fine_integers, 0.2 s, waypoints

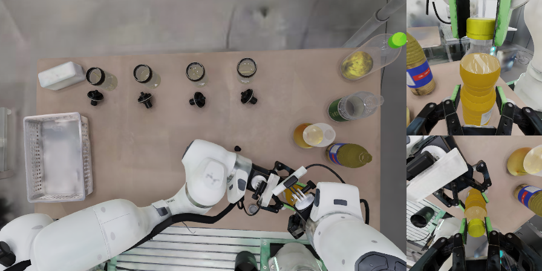R 288 -369 197, 2 1 -100, 66 -75 0, 32. L 283 -374 90, -40 -89 -22, -91 41 0, 61. Camera 449 -206 852, 1 14 -99, 0 -99 -14
28786,-36946,19678,-29321,-11130,-285,3201,28262,-37421,9018,10128,-15709,8093,6111

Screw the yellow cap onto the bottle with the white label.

28790,-37048,19767,-30156,-8532,-314,1,28276,-37396,8922,10203,-15749,8009,2150
